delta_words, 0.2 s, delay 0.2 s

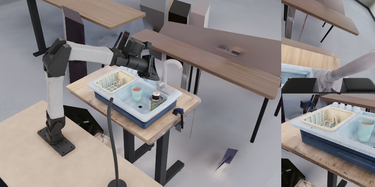R 76 736 1085, 75 52 41, 65 -46 -60, 8. Camera 881, 0 60 80, 100 0 0

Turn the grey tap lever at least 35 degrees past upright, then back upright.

R right 4 down 1 near 5 tipaway 7 tipleft 7 close 8
